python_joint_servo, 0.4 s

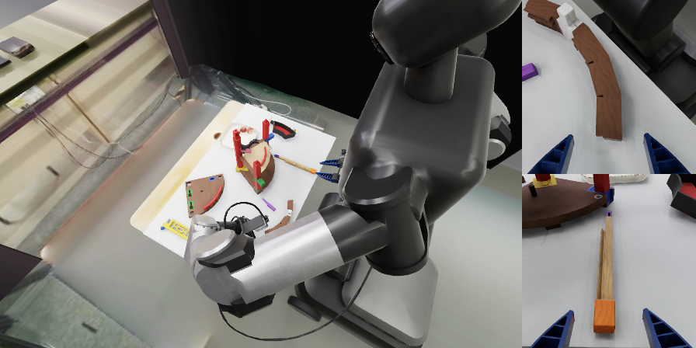R joints 51 -9 26 -91 -12 -33 -104, 137 -164 40, 91 6 -41, 4 -100 -4, 52. L joints -59 58 -99 -69 -39 -59 47, 226 204 48, -44 -53 -73, -77 63 0, 53. Camera 104 436 910, 24 -45 -86, -88 -47 0
right.servo_j([0.895, -0.165, 0.452, -1.596, -0.206, -0.575, -1.816])
right.gripper.move(0.052)
left.servo_j([-1.022, 1.017, -1.721, -1.210, -0.689, -1.036, 0.822])
left.gripper.move(0.053)

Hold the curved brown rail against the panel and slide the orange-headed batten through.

right.servo_j([0.787, -0.182, 0.475, -1.491, -0.255, -0.603, -1.699])
right.gripper.move(0.033)
left.servo_j([-0.992, 0.978, -1.729, -1.215, -0.700, -0.984, 0.815])
left.gripper.move(0.046)
